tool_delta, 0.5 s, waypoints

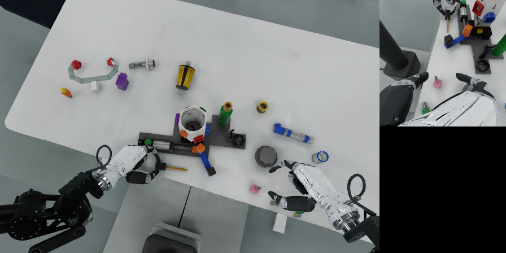R 182 631 43, -73 68 8, 11 0 99, 43, tips 0 97 197, -1 169 206, -11 117 143, -31 122 144, -48 129 144. L -104 743 94, 78 61 -10, 14 -1 99, 20, tips 26 105 197, 28 157 205, 31 119 145, 50 121 142, 66 128 140. Camera 760, -2 96 27, 100 2 0

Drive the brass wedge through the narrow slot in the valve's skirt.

R500500500500500500507t500501500i500499500 L485497489500500500480r500500500
